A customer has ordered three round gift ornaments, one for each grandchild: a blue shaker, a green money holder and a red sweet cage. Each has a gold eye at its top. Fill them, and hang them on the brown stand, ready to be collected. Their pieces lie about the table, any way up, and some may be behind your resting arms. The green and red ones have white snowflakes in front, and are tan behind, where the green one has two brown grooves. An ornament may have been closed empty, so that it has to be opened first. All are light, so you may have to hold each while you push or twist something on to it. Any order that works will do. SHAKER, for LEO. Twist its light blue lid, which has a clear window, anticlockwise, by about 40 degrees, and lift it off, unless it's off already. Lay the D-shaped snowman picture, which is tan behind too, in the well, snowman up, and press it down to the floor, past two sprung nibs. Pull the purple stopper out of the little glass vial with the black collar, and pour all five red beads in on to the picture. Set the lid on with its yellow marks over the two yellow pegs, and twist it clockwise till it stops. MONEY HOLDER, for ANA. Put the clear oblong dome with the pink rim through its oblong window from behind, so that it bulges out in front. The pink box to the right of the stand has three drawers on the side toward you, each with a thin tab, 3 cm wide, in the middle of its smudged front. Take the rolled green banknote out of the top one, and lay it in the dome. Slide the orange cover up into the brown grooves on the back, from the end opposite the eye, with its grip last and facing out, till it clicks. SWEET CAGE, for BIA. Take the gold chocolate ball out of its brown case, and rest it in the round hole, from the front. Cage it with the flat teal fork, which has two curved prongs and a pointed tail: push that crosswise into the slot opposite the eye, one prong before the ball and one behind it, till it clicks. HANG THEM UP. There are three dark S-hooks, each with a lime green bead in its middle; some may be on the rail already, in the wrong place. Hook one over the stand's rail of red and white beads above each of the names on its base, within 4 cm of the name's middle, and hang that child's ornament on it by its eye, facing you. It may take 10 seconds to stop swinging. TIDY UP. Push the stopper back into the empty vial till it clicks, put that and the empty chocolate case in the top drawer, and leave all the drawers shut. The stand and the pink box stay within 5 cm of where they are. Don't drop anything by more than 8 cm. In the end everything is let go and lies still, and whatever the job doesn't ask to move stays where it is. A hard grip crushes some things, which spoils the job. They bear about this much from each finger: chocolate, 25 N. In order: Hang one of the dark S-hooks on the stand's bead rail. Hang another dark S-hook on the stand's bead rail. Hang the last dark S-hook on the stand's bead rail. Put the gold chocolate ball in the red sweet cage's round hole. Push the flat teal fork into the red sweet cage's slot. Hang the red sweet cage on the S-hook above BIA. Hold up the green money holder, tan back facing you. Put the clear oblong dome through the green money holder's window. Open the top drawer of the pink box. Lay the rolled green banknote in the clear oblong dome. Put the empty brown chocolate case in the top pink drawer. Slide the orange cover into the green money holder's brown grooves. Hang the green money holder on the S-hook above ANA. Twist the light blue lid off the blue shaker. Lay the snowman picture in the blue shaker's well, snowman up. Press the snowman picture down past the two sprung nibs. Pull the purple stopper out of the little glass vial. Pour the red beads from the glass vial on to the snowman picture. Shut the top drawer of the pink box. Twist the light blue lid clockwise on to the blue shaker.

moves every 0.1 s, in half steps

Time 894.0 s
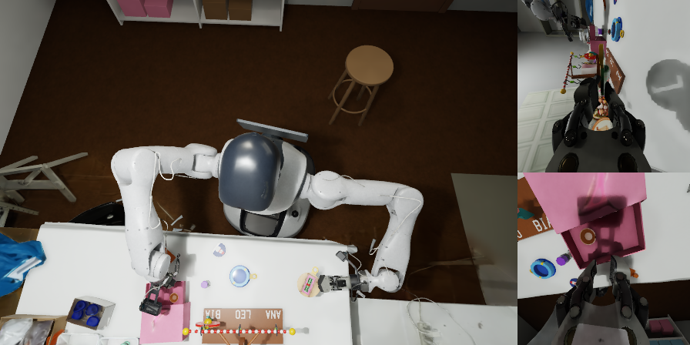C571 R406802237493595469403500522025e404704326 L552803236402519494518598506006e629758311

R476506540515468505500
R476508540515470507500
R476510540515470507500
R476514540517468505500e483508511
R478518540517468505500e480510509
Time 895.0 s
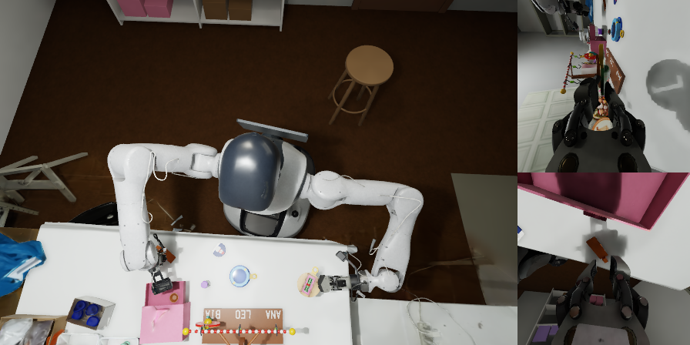C571 R393810258492599493409490460024e400705329 L552803236402519494518598506006e629758311

R479538542517468507500
R481540543517470505500
R481540543517468505500
R483538540517470505500
R487534534514476503500e482516496
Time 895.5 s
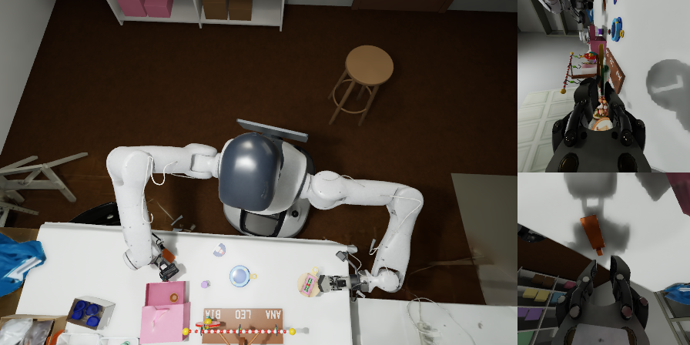C571 R387818267486599504425492435024e398707327 L552803236402519494518598506006e629758311

R489528529511482500500e481516500
R498516518506490498500
R498514513504492501500
R497514514506490500500
R497516516506490500500
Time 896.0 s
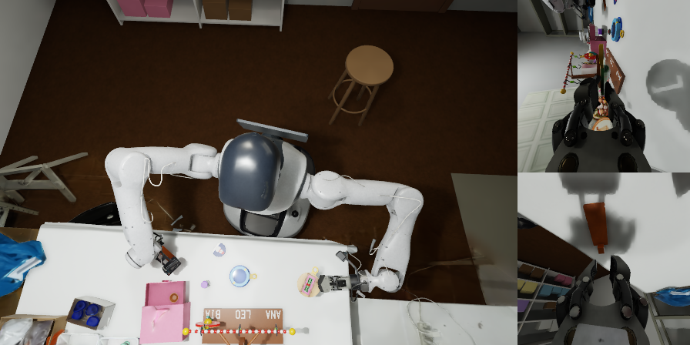C571 R385822271484598508433495426024e396709327 L552803236402519494518598506006e629758311

R497514514504492501500
R498512513504494501500
R498512511504494501500
R498512511506492498500
R498512513506494498500
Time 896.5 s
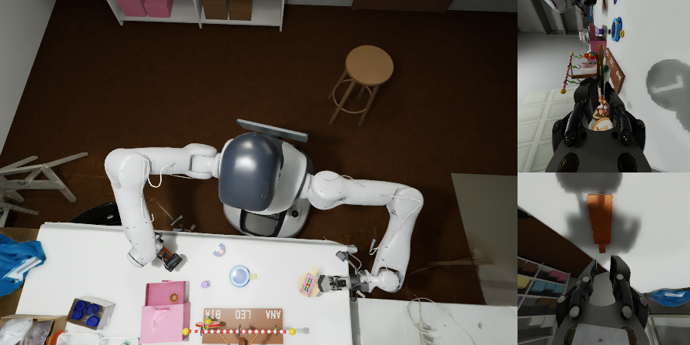C571 R384824273482598510438497422024e395710326 L552803236402519494518598506006e629758311

R499508509
R501506504
R503504503
R503504503
R501502502
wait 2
R501522502
R499542503498498501500
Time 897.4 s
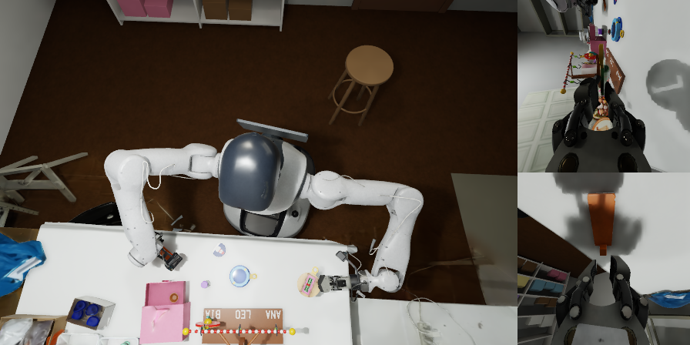C571 R384826274482598511438497421024e394711326 L552803236402519494518598506006e629758311

R499540504
R500532506
R499518503
R501510502
R499504498500500500476
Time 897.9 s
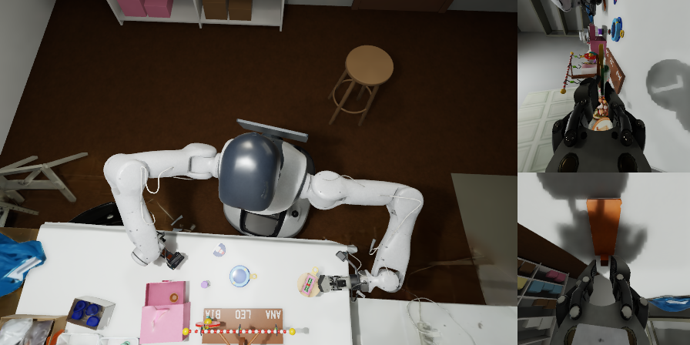C571 R384833275482598510439497421019e393714323 L552803236402519494518598506006e629758311

R499502498500500500476
R499500498500500500487
R500500500500500500488
R500500500500500500488
R500460500
R500420500
R497438492
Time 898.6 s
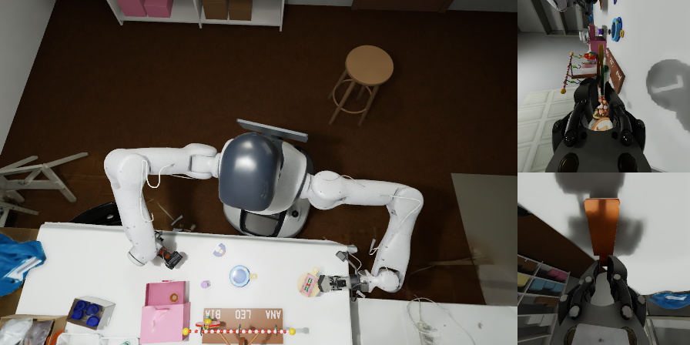C571 R384825275483598511439498421013e394711327 L552803236402519494518598506006e629758311

R496478495e498496513
Re493504505
hold
R501498497
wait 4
R521490494500490500490 L471500515501508504495
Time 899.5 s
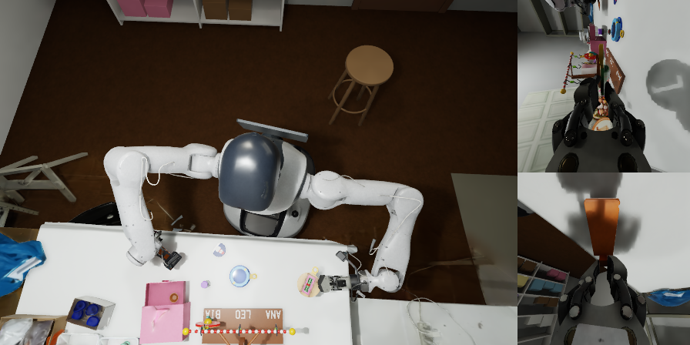C571 R384823275482598510440497420013e394710328 L551803237402518495518598505006e629758310

R545480490502480499490 L444500527502520506495
R557476488502476499490 L431500533503526508495
R533486492500486500490 L461502521502514506495
R533486492501486497490 L461504522503514503495
R545482490501480497490 L446502528504520505495
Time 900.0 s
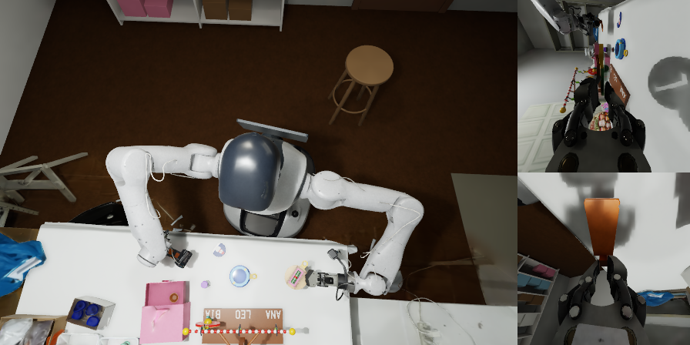C571 R395819272482598508453499412013e397707328 L538803243401513511514599504006e627757301

R557478486500476500490 L431500533503526508495
R534486494500486500490 L459502521501516504495
R534486494502486499490e504498499 L459502523503516503495
R548482491501480497490 L446502528504520505495
R559480487501476497490 L434502535503526508495
